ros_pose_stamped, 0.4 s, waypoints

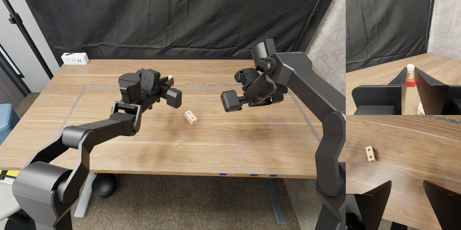R 479 -213 156, 39 10 -91, 22 -98 -1, 58. L 560 36 212, 81 -58 -4, -58 -81 1, 9. Camera 21 18 620, 67 1 -74, -1 -100 -2
right_pose: {position: {x: 0.4791, y: -0.2125, z: 0.1561}, orientation: {x: -0.972, y: -0.108, z: -0.206, w: 0.027}}
right_gripper: {position: 0.0577}
left_pose: {position: {x: 0.5603, y: 0.0362, z: 0.2119}, orientation: {x: 0.687, y: -0.217, z: 0.660, w: 0.213}}
left_gripper: {position: 0.0090}

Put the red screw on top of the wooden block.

right_pose: {position: {x: 0.4791, y: -0.2126, z: 0.1559}, orientation: {x: -0.972, y: -0.108, z: -0.206, w: 0.027}}
right_gripper: {position: 0.0583}
left_pose: {position: {x: 0.5657, y: -0.0350, z: 0.0931}, orientation: {x: 0.682, y: -0.238, z: 0.649, w: 0.240}}
left_gripper: {position: 0.0000}
